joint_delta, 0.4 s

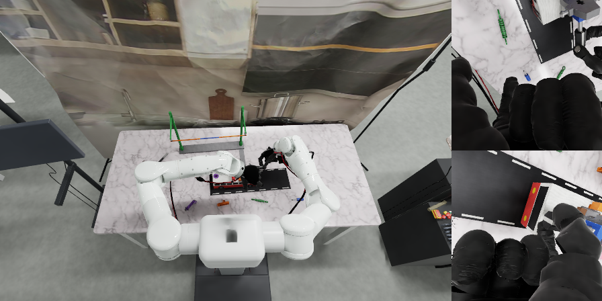R joints -46 -50 50 -77 -17 1 72, 454 -185 159, -63 57 -53, -66 -3 75, 16, tips 7 -149 194, -5 -160 184, -12 -132 120, 20 -127 119, 24 -145 107. L joints 9 -63 2 -107 29 -23 -28, 310 -108 235, -30 4 -95, 34 -93 -15, 48, tips -26 128 213, -16 181 199, -15 134 118, 3 130 110, 11 131 104. Camera -185 2 1382, 52 1 -85, -2 -100 -2

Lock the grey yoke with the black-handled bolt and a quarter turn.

R516520465491522504472484t500500500i500500500r500500500 L500500500500500500500502t501500500i500499500r500500500
